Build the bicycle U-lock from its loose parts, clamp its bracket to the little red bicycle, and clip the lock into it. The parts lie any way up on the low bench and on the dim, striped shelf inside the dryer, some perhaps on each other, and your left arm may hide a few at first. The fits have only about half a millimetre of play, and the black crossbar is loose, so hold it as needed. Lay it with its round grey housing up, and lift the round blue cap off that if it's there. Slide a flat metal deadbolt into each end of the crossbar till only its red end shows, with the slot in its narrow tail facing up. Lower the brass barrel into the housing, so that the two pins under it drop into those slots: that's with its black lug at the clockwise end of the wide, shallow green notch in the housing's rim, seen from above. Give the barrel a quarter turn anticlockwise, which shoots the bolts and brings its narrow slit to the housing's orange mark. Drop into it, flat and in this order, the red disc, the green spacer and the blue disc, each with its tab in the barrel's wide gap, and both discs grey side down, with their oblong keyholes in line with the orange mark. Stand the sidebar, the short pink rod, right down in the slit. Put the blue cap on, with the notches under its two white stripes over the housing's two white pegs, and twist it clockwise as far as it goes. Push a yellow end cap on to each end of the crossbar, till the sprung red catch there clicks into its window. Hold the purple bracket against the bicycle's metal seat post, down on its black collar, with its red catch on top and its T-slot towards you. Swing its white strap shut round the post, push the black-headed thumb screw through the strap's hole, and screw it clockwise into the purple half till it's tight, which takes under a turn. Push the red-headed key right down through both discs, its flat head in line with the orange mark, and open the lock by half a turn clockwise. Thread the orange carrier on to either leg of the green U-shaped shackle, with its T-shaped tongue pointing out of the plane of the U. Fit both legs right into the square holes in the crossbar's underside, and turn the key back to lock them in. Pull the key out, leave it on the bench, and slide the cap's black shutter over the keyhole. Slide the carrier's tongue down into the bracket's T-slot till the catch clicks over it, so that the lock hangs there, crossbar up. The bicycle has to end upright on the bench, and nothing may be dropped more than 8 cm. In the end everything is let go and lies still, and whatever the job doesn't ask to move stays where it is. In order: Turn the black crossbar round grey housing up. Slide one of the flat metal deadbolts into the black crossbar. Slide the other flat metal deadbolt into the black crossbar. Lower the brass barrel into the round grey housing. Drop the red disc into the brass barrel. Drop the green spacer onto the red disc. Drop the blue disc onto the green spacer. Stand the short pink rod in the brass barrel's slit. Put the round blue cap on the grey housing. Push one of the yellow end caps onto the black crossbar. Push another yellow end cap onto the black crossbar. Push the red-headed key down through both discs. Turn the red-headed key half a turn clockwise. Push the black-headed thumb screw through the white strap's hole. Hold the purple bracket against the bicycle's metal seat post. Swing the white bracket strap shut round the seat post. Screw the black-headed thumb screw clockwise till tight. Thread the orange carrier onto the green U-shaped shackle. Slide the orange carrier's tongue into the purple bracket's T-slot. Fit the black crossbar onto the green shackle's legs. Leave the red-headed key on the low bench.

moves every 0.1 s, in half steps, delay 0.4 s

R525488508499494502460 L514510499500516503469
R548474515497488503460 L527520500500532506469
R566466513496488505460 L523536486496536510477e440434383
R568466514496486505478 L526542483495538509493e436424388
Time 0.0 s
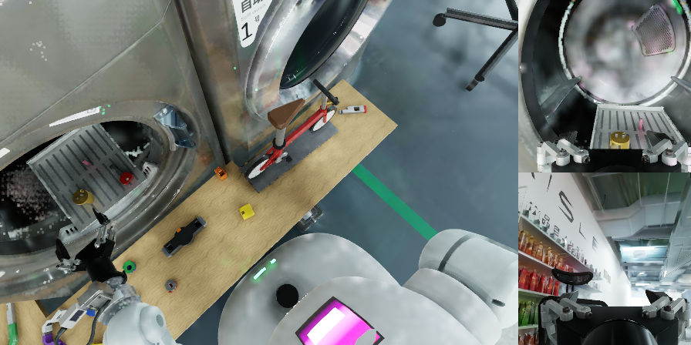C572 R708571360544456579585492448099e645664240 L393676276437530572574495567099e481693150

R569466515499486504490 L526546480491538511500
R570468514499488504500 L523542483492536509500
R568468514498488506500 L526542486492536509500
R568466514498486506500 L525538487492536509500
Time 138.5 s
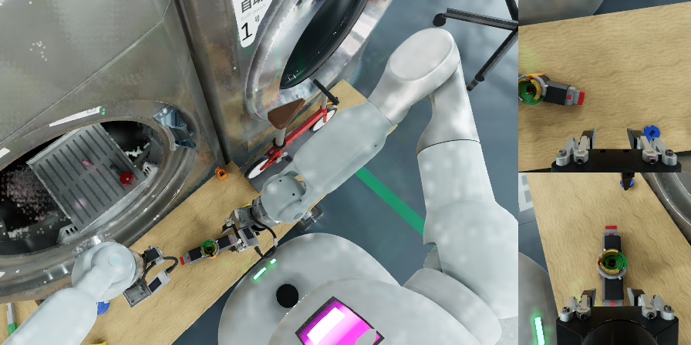C572 R475724271452585477461503592050e575616335 L427713254490599507418496443047e412579184

Re473462497 L464506492504494501500e494516473
Re471462496 L463512491503494503500
R504504498 L462516488502492501500
L478512494
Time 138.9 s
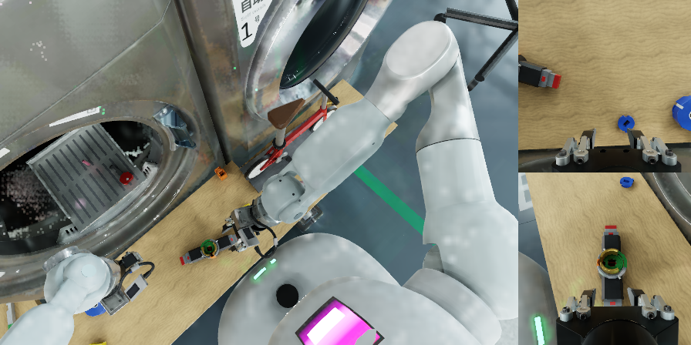C572 R475724271453585477461503592050e572611335 L414713252487599509423496436047e411580176

L488516495
Re481476497 L494520498
Re481474497 L494522498
L496520499
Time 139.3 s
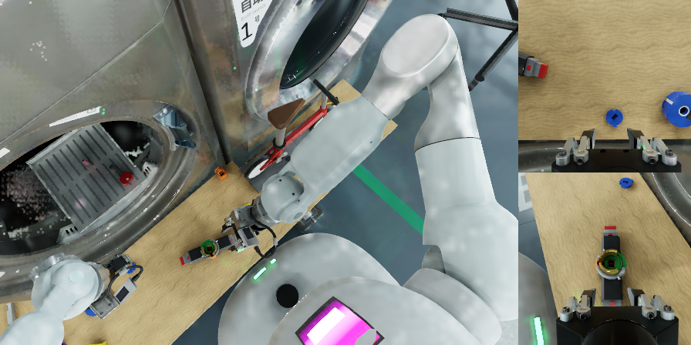C572 R475723271452585477461503592050e569607334 L407715250486598511426497433047e410583173

L497518500
L497518500
L497518500
L497514500
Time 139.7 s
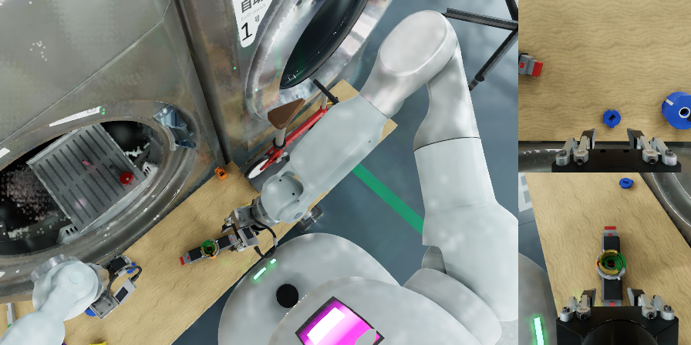C572 R475723271452585477461503592050e567604334 L406718250486598511426497432047e410585173

Re489486498 L499506502
Re491488498
hold
hold
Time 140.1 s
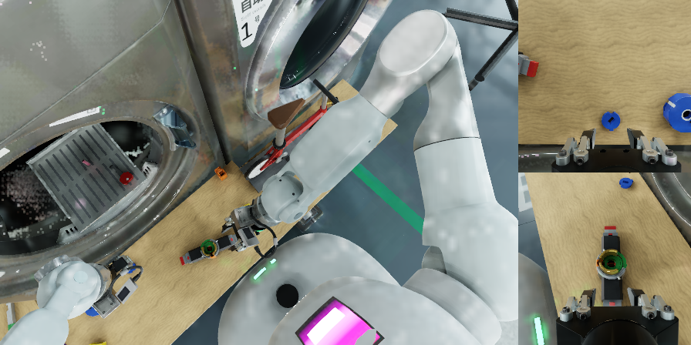C572 R475723271452585477461503592050e567604334 L405721250486598511426497432047e409586175

hold
hold
hold
hold
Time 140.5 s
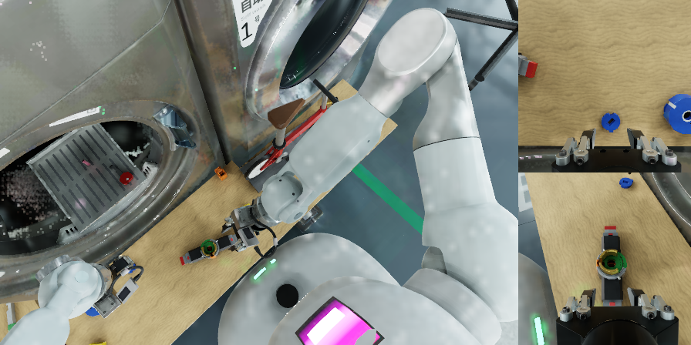C572 R475723271452585477461503592050e565603334 L405722250486598511426497432047e409587175

R493526499 L500514500502498501500
R487548497 L499524502
R493540499 L503522497
R490530502 L501520498
R489532501 L500520500
R492534501e492534501 L501522498498498499500
R495520503e500524500 L501514498
R496506505502502501470 L500514500
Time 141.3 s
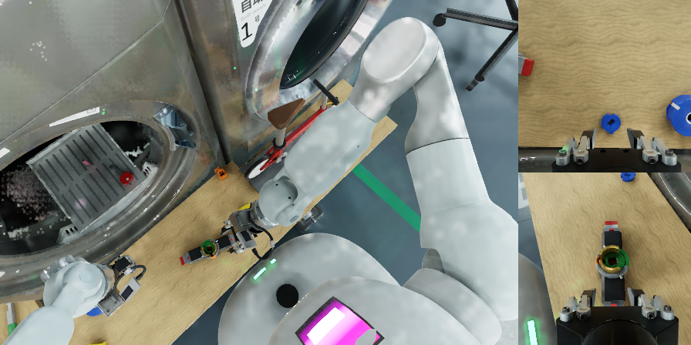C572 R473730270452585477461503592050e562607334 L405725250485598511427497432047e409588177

R496500505502502501470 L499516502
R499500502500500500479 L500518500
R500500500500500500485 L503518500
R500500500500500500485 L503518500
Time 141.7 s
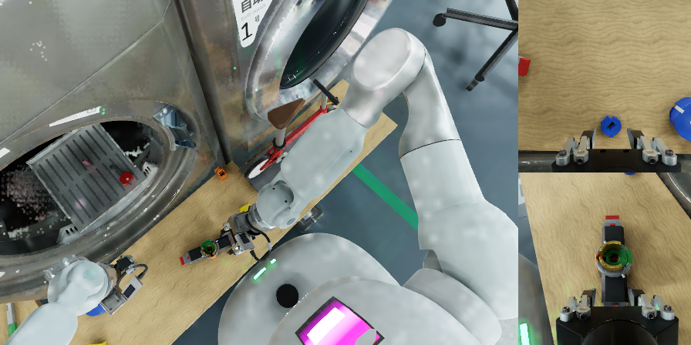C572 R472735270452585477461503592046e560612334 L405728250485598511428497431047e408590179

R500498500500500500485 L500516500
L500514500
L500508500500500500471
L501502498500500500471
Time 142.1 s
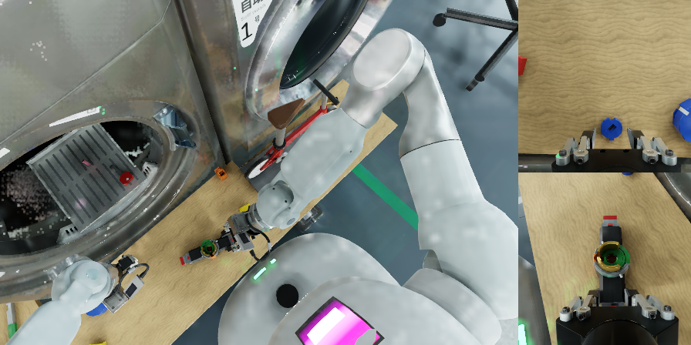C572 R472735270452585478461502592036e560612334 L404731251485598511428497431047e408591180

L500500500500500500479
L500500500500500500486
L500500500500500500486
L500500500500500500486
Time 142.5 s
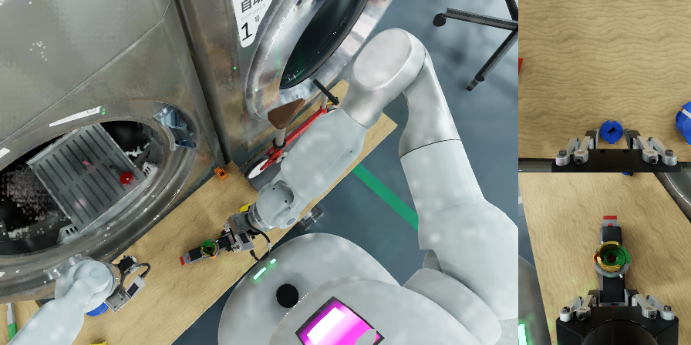C572 R472735270452585478461502592036e560612334 L404733251485598511428497431036e408593182

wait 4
L500476500
L500450500
L516442506502498501490
L530446511502494501490
L551462515503494500490
L558474519502492501490
